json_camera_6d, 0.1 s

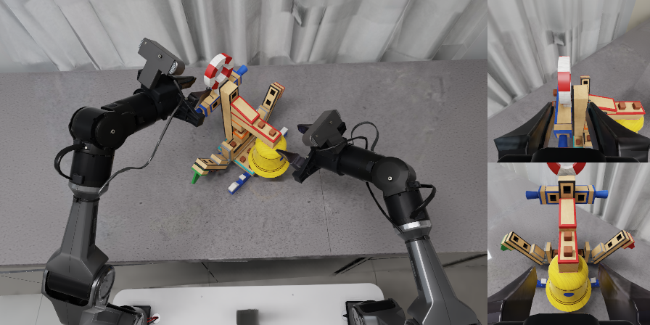R 104 -45 732, -66 -32 68, 65 -70 30, 69. L -91 -150 681, 56 -41 72, 76 60 -25, 35. Camera 888, -2 -42 -91
{"right": {"position": [0.104, -0.045, 0.732], "rotation": [-0.381, -0.636, -0.671, 0.649, -0.701, 0.295], "gripper": 0.069}, "left": {"position": [-0.091, -0.150, 0.681], "rotation": [0.335, -0.684, -0.648, 0.757, 0.605, -0.247], "gripper": 0.035}}

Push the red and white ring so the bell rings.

{"right": {"position": [0.103, -0.045, 0.730], "rotation": [-0.379, -0.638, -0.670, 0.646, -0.701, 0.302], "gripper": 0.070}, "left": {"position": [-0.088, -0.153, 0.685], "rotation": [0.327, -0.694, -0.641, 0.763, 0.594, -0.254], "gripper": 0.034}}
